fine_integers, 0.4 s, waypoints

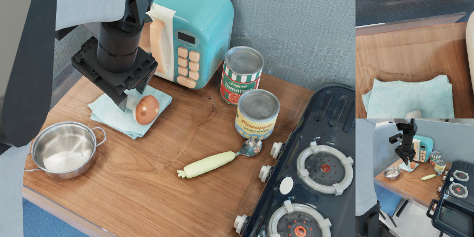R 407 109 32, 14 32 -94, 98 -17 9, 42. Camera 44 -185 588, 52 29 -80, 49 -87 0
40685,10871,3234,-22412,-19169,-4852,4236

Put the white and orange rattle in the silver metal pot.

40462,10896,2874,-22490,-19010,-4819,4222
